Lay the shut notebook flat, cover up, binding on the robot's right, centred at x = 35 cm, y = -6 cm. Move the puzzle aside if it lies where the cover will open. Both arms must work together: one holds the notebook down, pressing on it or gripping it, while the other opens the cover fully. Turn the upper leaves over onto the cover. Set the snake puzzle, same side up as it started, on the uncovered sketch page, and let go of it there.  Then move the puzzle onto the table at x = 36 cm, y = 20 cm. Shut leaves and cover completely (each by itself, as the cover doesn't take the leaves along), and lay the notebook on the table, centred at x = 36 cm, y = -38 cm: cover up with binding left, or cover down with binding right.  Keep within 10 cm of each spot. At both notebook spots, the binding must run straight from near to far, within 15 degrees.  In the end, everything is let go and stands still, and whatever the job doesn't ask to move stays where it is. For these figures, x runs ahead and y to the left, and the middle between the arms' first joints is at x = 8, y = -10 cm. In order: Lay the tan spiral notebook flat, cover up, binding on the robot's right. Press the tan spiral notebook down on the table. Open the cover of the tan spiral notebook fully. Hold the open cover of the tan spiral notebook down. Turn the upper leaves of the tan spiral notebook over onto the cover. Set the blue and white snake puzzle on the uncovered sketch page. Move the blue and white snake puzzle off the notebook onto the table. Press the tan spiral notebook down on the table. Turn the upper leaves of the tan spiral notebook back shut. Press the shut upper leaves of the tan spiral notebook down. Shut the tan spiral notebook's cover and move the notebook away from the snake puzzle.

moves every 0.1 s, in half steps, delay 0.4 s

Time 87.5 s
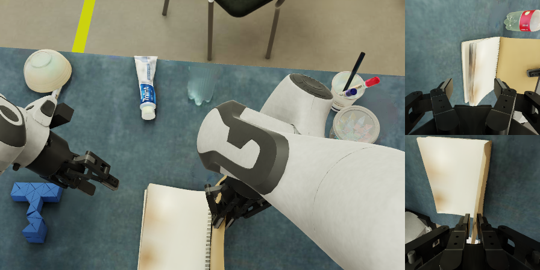C566 R506722303464586462593538499012e542584242 L450720319560577480579438497060e421584250

R513494487500502494500 L487486481492500504500
R513494487 L487486481492500502500
R513494487 L487486483494500502500
R513494487 L487486483494500502500
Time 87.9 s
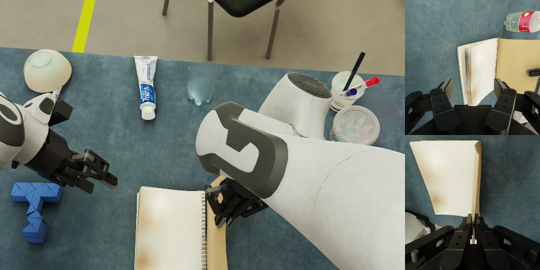C566 R507721303466586463593536499003e542584242 L450719319559578480579439496060e421584249

R513494487 L487486483494500502500
R513494487 L487486483494500502500
R511494489 L487486483494500502500
R508494492 L487488487
R506494496 L489490491
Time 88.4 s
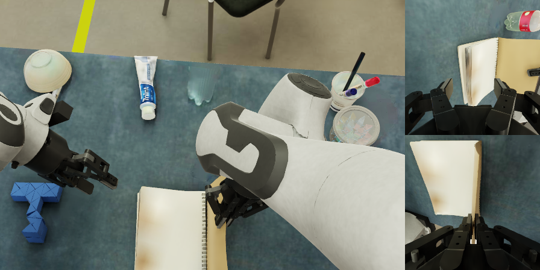C566 R507721303466586463593536499003e542583241 L450719319559578480579439497060e421584249

R504496498 L494496492
R504498498 L498500492
R504498500 L498502492
R504498500 L498502492
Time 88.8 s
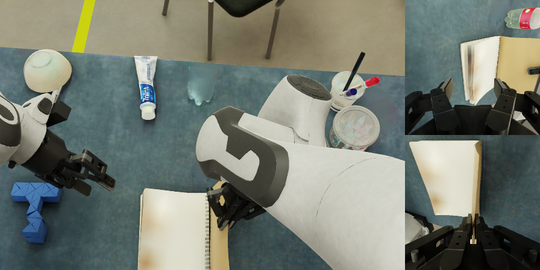C566 R508721302468587463594534499003e542583239 L449717318559578478579439498060e421584248

R504498500 L498502492
R504498500 L498502492
R504498500 L498502492
R504498500 L498502492
L498502494
L498502496
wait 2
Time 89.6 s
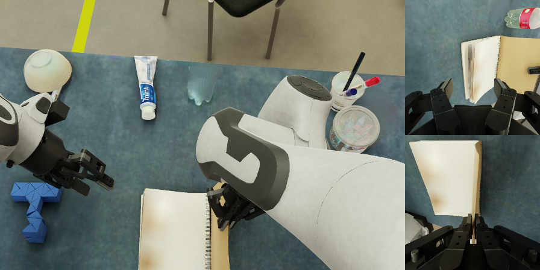C566 R508721301468587463594534499003e543583239 L449717317559578478580439498060e421584247

hold
hold
hold
hold
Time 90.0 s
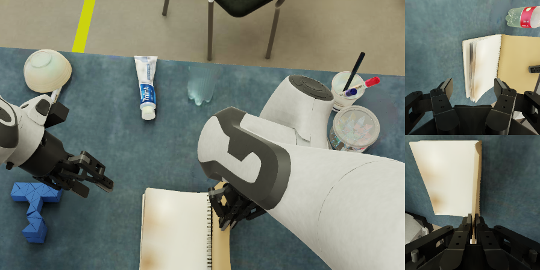C566 R509721302468587463594534498003e542583239 L449717317559578478580440498060e421584246

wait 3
R484500497499498488497
R468498494501498474497
R449498489500500456497
R435496488501502444497
R445500483501510438497
R459506478498518436497
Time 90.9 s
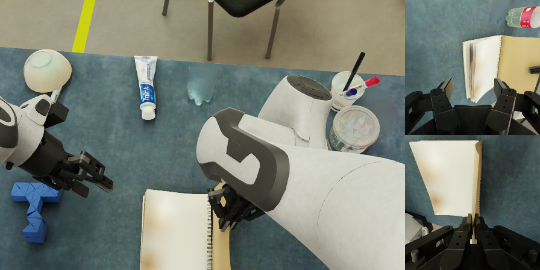C566 R508721300472588462596530498003e542583238 L449717317559578478580440498060e421584246

R485510479493536450497
R503514486490552464497
R520516491489562477497
R532516492489568483497
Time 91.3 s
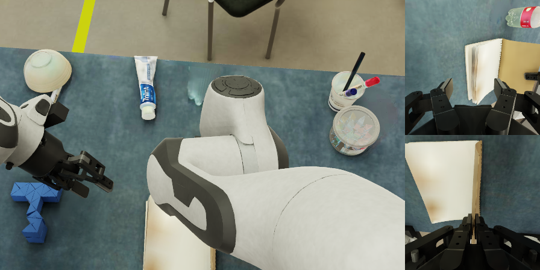C566 R501720297499593463600499496003e539583237 L449717317559578478580440498060e421584246

R540516492489570485497
R541516488489572487497
R541516486489572489497
R539512486489572491497
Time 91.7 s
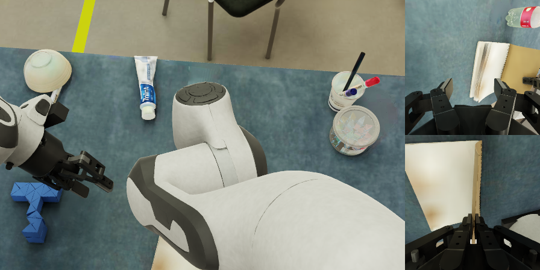C566 R504720294505591459593481470003e538584237 L449717317559578478580440498060e421584246

R541510488492574494497
R541506490492574496497
R542504494494576498497
R542502496494576500497
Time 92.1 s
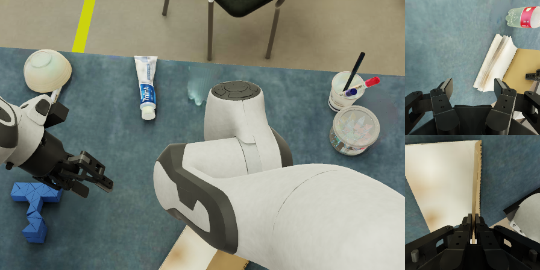C566 R511722293498589454576472441003e539583238 L449717317559578478580440498060e421584246

R542502498496576500497
R542504500496576500497
R542506502496576500497
R542506506496576498497
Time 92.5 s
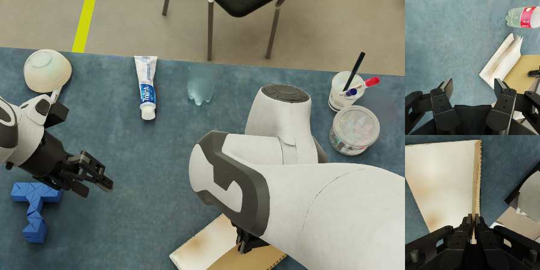C566 R519723292484587453549466420003e540583237 L449717317559578478580440498060e421584246

R545508510498576498497
R545510514498576498497
R545512518494574502497
R547514519492574506497
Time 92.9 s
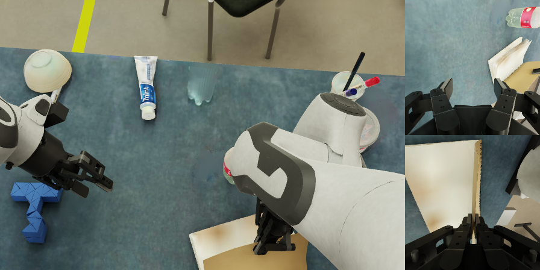C566 R526723291469585458517461409003e542583234 L449717317559578478580440498060e421584246

R547516525490574509497
R550520529489576511497
R552524533487574511497
R552528535485574511497
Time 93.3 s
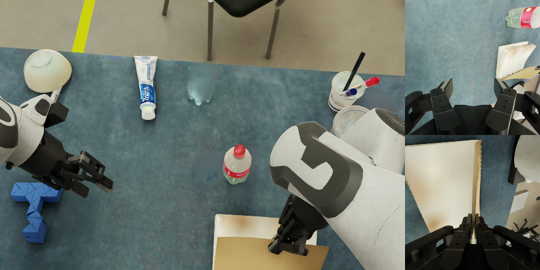C566 R533724292456584468484457411003e544583233 L449717317559578478580440498060e421584246

R554530537483574511497
R556530539483574511497
R560532539481572511497
R562532539481572511497
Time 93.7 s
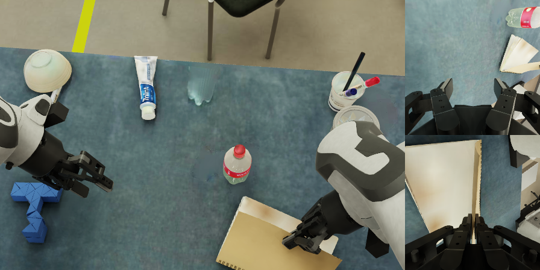C566 R540724295442579482457451424003e546583235 L449717317559578478580440498060e421584246

R566536532483572515497
R566538528485572517497
R569542522485570523497
R569546516487570527497
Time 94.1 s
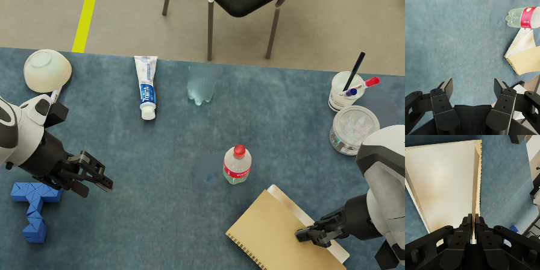C566 R546726299433574498437442448003e550584240 L449717317559578478580440498060e421584246

R567546512488568531497
R567548508490566531497
R562552507492556533497
R558554505494548532497
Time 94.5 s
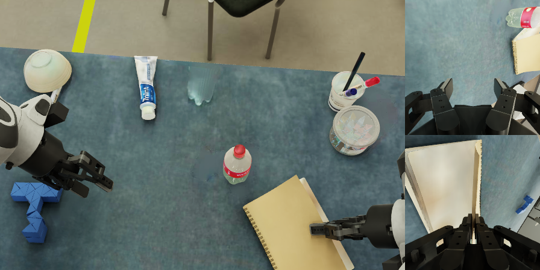C566 R554729302428567518430433475003e556585246 L449717317559578478580440498060e421584246

R552558503496532534497
R548564501498518534497
R538558500499508524497
R530552500499504514497
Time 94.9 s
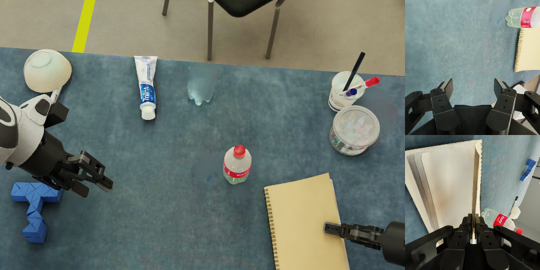C566 R561732303426556538439421499003e564588255 L449717317559578478580440498060e421584246

R522542501
R516530501
R514520503502502498537
R514516501502502496537
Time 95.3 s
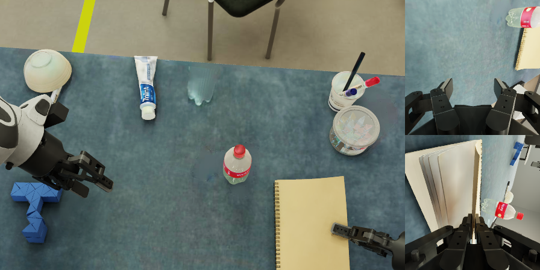C566 R565736303421545542452413504003e573594264 L449717317559578478580440498060e421584246

R514516501502502496534
R512518499502504496526
R526512493502504496517
R539504484502504496509
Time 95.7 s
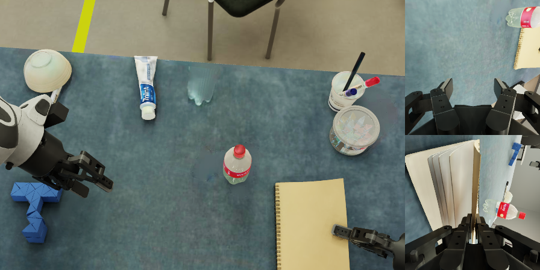C566 R565737303420544542453412504014e575597268 L449717317559578478580440498060e421584246

R557494473
R570484464
R574460462
R572438464
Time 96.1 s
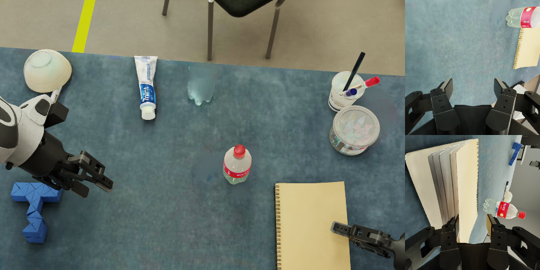C566 R566737303421544542453412504040e576597267 L449717317559578478580440498060e421584246

R558432471
R547434479
R529456488
R518478491
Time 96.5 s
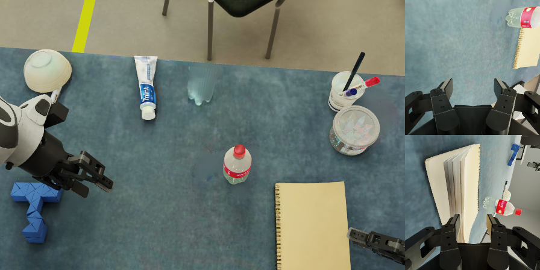C566 R575733298421544543453412502040e576595263 L449717317559578478580440498060e421584246

R510496493
R504506492
R503510490
R503510490
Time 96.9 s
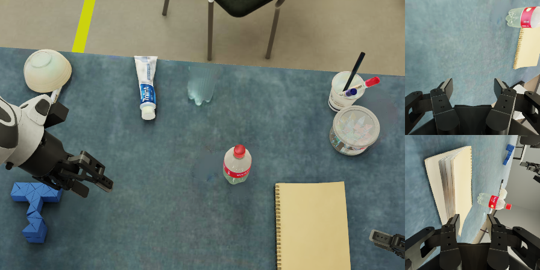C566 R580724297421544543452412502040e573591256 L449717317559578478580440498060e421584246

R503510490
R504510492
R506510492
R506510492
R506510492
R506510494
R504510494
R504508494
R504508496
R504508496
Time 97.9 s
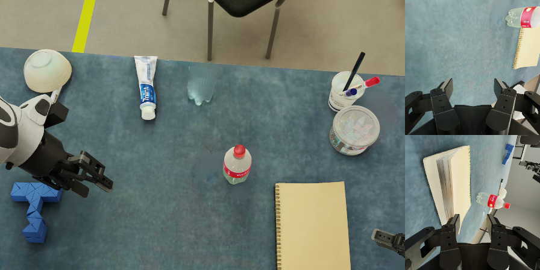C566 R580723296422544544452412502040e572591255 L449717317559578478580440498060e421584246

R504508496
R504508496
R504508496
R502508498
R502508498
R500508500
R500508500
R500508500
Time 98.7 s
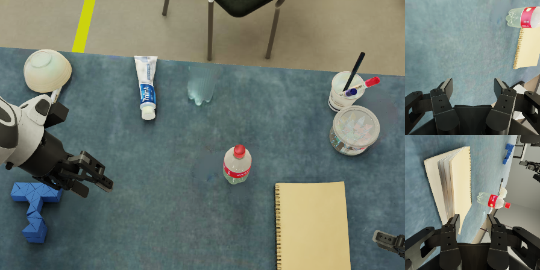C566 R580723296422544544452412503040e572591254 L449717317559578478580440498060e421584246

R500508500
R500508500
R500508500
R500506502
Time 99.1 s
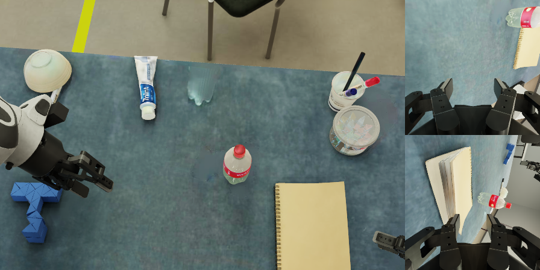C566 R581724295422545544452412504040e572591254 L449717317559578478580440498060e421584246

done
